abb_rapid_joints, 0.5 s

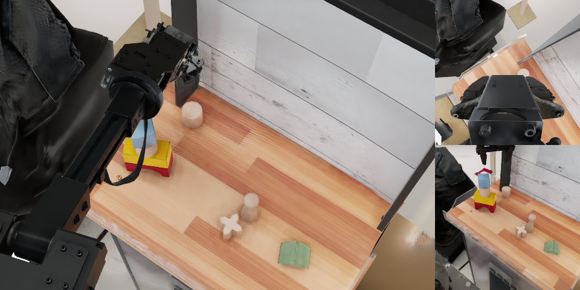R joints 15 5 16 18 56 -49, 327 117 154, 20 28 -94, 82 -57 1, 55. Camera 13 -169 869, 36 23 -90, 54 -84 0
MoveAbsJ [15.4,4.6,16.2,17.8,55.5,-49.4], vmax, fine, tool0;
g_MoveTo 54.8;

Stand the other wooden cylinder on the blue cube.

MoveAbsJ [10.4,17.1,14.5,27.8,44.7,-63.3], vmax, fine, tool0;
g_MoveTo 55.8;
